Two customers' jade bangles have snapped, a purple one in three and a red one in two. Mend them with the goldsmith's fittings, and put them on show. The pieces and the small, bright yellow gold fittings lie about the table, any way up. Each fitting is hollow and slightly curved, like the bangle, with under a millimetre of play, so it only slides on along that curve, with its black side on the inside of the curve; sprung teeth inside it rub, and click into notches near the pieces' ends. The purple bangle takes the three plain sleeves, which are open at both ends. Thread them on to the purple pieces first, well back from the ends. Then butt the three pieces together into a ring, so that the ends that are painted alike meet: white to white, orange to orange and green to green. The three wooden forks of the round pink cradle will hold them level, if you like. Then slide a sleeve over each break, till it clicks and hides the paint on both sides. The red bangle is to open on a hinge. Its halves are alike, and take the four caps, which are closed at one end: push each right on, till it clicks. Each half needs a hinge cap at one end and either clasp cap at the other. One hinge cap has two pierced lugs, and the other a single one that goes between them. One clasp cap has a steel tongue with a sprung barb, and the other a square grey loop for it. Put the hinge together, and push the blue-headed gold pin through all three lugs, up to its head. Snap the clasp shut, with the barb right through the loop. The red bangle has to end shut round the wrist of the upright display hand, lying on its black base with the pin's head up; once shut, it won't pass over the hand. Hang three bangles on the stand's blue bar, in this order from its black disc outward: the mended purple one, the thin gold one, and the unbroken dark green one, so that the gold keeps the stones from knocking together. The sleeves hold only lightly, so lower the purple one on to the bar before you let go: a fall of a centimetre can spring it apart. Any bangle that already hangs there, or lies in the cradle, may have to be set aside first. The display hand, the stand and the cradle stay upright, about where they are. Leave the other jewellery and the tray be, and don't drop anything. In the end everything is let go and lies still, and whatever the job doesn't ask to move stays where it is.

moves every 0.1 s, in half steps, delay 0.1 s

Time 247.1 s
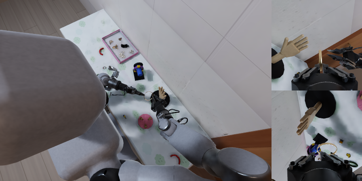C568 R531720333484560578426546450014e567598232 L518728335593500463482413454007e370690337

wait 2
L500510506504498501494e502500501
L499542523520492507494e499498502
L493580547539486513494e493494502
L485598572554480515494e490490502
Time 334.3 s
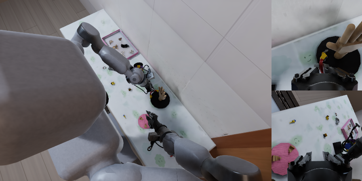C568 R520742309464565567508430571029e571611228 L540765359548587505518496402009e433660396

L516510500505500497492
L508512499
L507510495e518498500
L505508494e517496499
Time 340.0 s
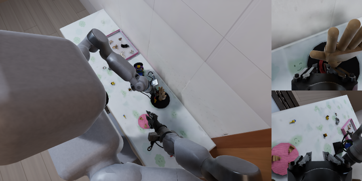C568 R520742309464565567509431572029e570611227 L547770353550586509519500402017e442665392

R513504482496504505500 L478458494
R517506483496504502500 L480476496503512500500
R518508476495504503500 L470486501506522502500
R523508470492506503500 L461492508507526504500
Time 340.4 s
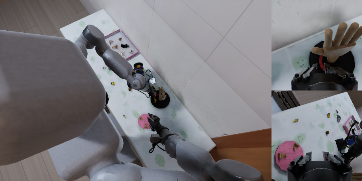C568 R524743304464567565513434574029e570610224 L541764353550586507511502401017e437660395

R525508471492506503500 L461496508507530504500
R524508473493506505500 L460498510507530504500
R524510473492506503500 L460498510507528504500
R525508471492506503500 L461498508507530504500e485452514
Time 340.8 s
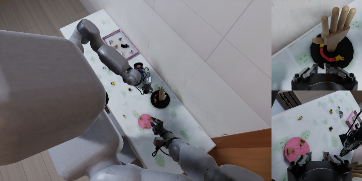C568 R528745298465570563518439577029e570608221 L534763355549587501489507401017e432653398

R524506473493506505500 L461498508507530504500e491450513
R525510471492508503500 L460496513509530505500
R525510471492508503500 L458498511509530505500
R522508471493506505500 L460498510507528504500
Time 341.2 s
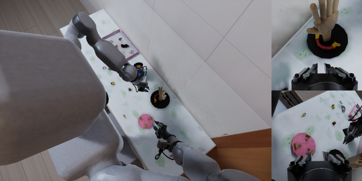C568 R533747292466572561524444579029e569607219 L526763357546588495466513407017e429644400

R525508471493506505500 L458498509507528504500
R525508471492506503500 L460498510507530504500e495456506
R525508471492506503500 L460498510507530504500e499454504
R524508473493506505500 L460498513509530505500
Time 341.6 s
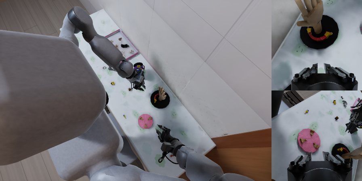C568 R538748286466574558530450581029e568606217 L519763359543590490446517417017e426637401

R525508471492506503500 L460498510507528504500
R525508471492506503500 L461496508507528504500
R524508473493506505500e496504470 L458498509506530505500
R525510471493506505500e495506466 L461498508507530504500
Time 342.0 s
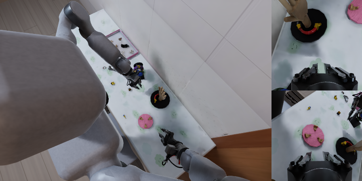C568 R542750280466576555535456583029e568605215 L511762361537592486429519432017e424631402

R525506477493508505500 L460498513507528504500
R524506476492506503500 L459498507507528504500
R525508471492506503500 L462498510507530504500
R525508471493506505500e495508469 L461498506507530504500
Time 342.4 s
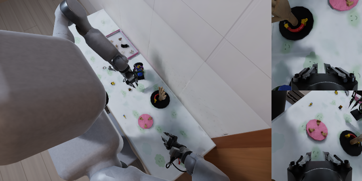C568 R547752275466578552540462583029e567606210 L503762363532594484415520451017e422626401

R525510471493506505500e493510462 L461498511509528505500
R525508477495508503500 L459498507506528505500
R522506477493506502500 L461496508507530504500
R522508471492506503500 L458498509507530504500
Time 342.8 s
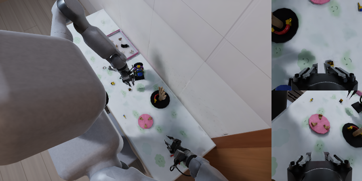C568 R552754269466580550545467583029e566607206 L495762366525595484406520472017e421622401

R525508471493506505500e494510474 L461498506507528504500
R525510471492506503500e493514465 L459498507507528504500
R525508474493508505500 L461496506506530505500
R524506478493506505500 L459498507506530505500
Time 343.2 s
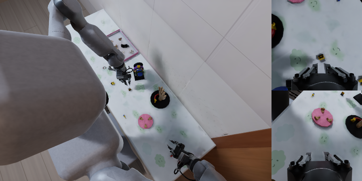C568 R556755263466581547550474582029e565609202 L487762368519597485402518494017e419619401

R524508473492506503500 L461498508507530504500
R523510470492506503500e494514476 L458498506507528504500
R523510470493506505500e492518469 L461498506507528504500
R524508476495506503500 L461498506506530505500
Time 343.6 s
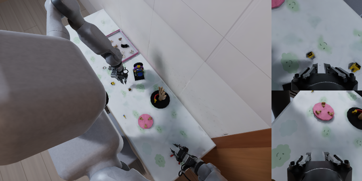C568 R561757256465583544555480581029e565610200 L479761371514598487403516517017e417616400

R524508476493506505500 L461498506506530505500
R524508473493506505500 L461498506507530504500
R525510468492506503500e496514480 L459498504507530504500e481492497
R523510470492506503500e494518476 L459496504506528505500e480494496
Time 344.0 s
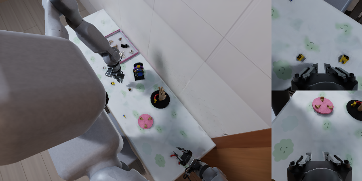C568 R566758250464584540559487580029e565612199 L472761373508599491409511540017e416613400

R524508476493506505500 L459496504506528505500
R524508476493506505500 L461498506507530504500
R525510474492506503500 L459498504507528504500
R524510473492506503500e497518485 L461498503505528504500
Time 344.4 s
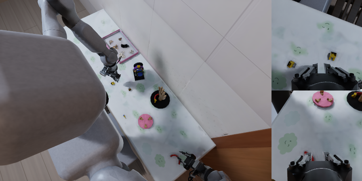C568 R571760245464585538564493577029e565615196 L464761375503600495419506559017e413611399

R522512471492504503500e494522479 L461500503505530504500
R516508488 L476500500503516503500
R514510493497504500500 L479506497503512503500
R509514489497504503500 L479510500503516503500
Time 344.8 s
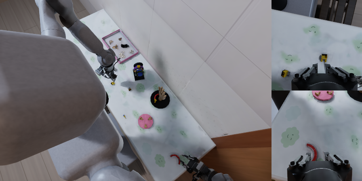C568 R574762241463586536566497575029e564618194 L459761377501600499429502571017e413610398

R509514487496502502500e498522490 L476510497502516504500
R508508494e493518481 L485506495502508501500
R503508503 L492510493
R499512504 L494512492
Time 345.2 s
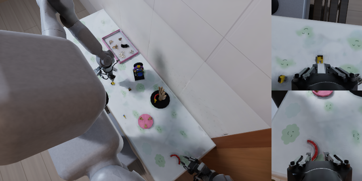C568 R575764239463586534567499574029e564620193 L456763377500600500434500575017e414610399

R497512503 L498512496
R498510506e496518489 L503512500
R498510506e496520486 L501512498
R499510504 L498512499
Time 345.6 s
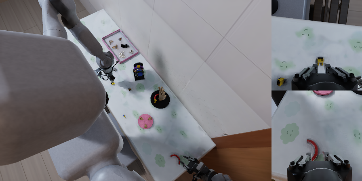C568 R575766239463586534567499574029e564622193 L455765377500600500434500575017e415611399

R499508504 L498510499500502500500
R499504504 L501504498
R500502506 L501502498
hold
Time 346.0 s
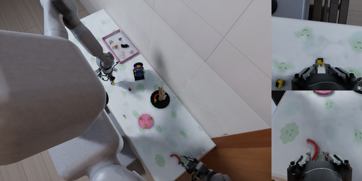C568 R575768239463586534567499574029e564624192 L455766377500600500434500575017e416612399

Re497506495
R499500504e497506495
R499500502
hold
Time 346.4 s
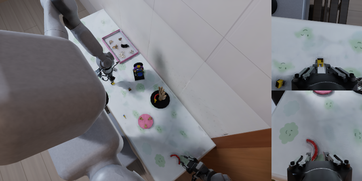C568 R575768240463586534567499574029e563624192 L455766377500600500434500576017e417612400

hold
R492510503500500503492 L500510500499500502519
R488518505500502503492 L500520500499500502519
R493512505500502500494 L500516500499500502514
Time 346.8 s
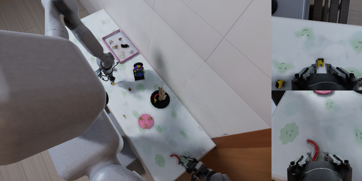C568 R573769240462586534567500574023e564625192 L456768377500600500435500576032e418613400

R495510506 L498514499
R492514509e497516492 L500516500
R491514508e497518492 L497516500
R496508505 L497508500
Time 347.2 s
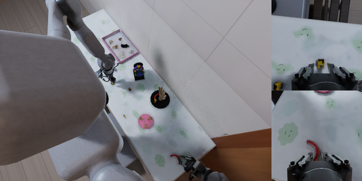C568 R572772241463586535568500574022e564627192 L455771377499600499435500576035e421615400

R499506504 L498508499
R499508504 L498510499
R498508506 L498510499
R498510506e497512495 L500510500
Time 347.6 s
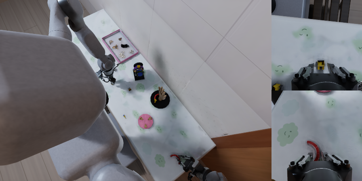C568 R571773241463586535568500574022e564629192 L455773377499600499435500576035e422617401

R498510509e497514492 L500510500
R499506504 L497506500
hold
hold
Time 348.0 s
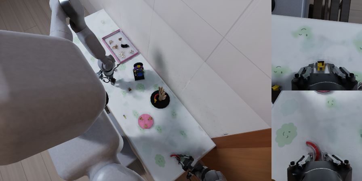C568 R571775242463586535568500574022e563631191 L455774377499600499435500576035e423618401

hold
hold
R500500500500500500479 L500500500499500502464
R500500500500500500479 L500500500499500502464
R500500500500500500488 L502500501500500500476
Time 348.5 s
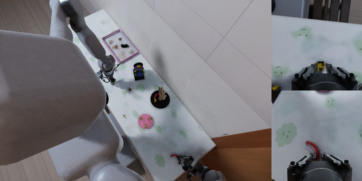C568 R571775242463586535568500574009e563630191 L455774377498600499435500576018e423617401

R500500500500500500492 L501500498500500500482
R500500500500500500492 L501500498500500500482
R500500500500500500492 L501500498500500500482
R500468500 L498482499
R500434500 L498466499
R502408504 L500446497
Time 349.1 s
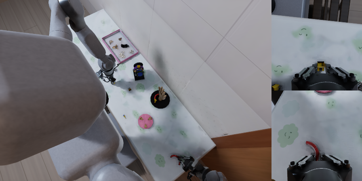C568 R571768241463586534568500574009e561627187 L455771377498600499435500576018e421615400

R498400506 L500436497
R498438509 L503458497
R498480509 L503486497
R496500499 L497498497
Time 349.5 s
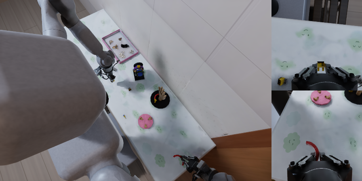C568 R571756242463586535568499574009e556621179 L456763377499600499435500576018e415610399

L497500497
L497500497
L497500497
L497500497
L497500497
L497500497
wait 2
L510498498497500497490e497500500
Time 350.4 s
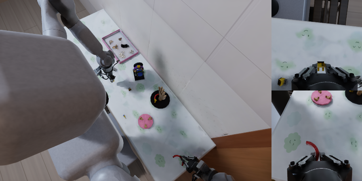C568 R571756242463586535568500574009e556621179 L455763377499600499435500576019e415610399

L538492493495506490490e498498499
L580482490491512479490e503496500
L616470482486516470490e506494500
L636456475485522466490e508492499
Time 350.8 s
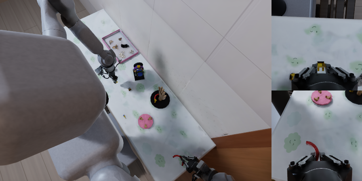C568 R571756242463586535568500574009e556621179 L469760372511599490441514580019e415609399

L644440466482526463490e510492501
L646424454480530462490e511490499
L637412449480532462490e511490499
L622402444479532463490e510490498
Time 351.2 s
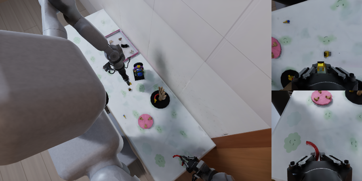C568 R571756242463586535568500574009e556621179 L496746361532590470467540585018e417608399

L601400445479532469490e510490498
L583402447481532473490e510490498
L565408453484528476490e508492499
L546422463487522481490e507492498
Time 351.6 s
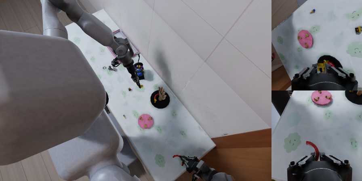C568 R571756242463586535568500574009e556621179 L513726349540576449496557582018e418606398

L529440472491518487490e506494500
L519464487495510493490e506496500
L513486498e503498500
L507494501
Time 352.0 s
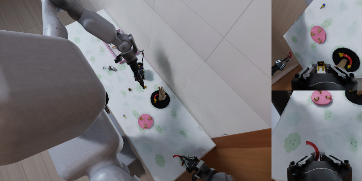C568 R571756242463586535568500574009e556621179 L516718344539571442505561579018e419605398

L503498503
L503498503
L503498503
L503498503
L503498503
L503498503
L503498503
hold
R498498514500494497492e505498507
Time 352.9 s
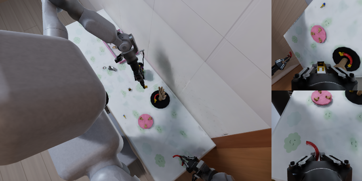C568 R571756242463586535568500574009e557621180 L517718345539571442505561579018e419605398

R491492556502478491492e519494530
R481482613504456483492e539486562
R462472663508438475492e551480594
R429462698515422471492e553476620
